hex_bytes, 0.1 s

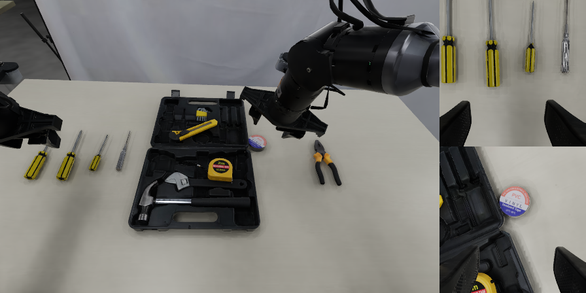R 126 317 344, 0 90 43, 90 19 -40, 59. L -333 315 280, -3 94 35, 100 0 8, 60. Camera 472, 3 75 66, 100 -4 0

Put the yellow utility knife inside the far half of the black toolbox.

80480B7F28057FA7F765A80080080080080080064B
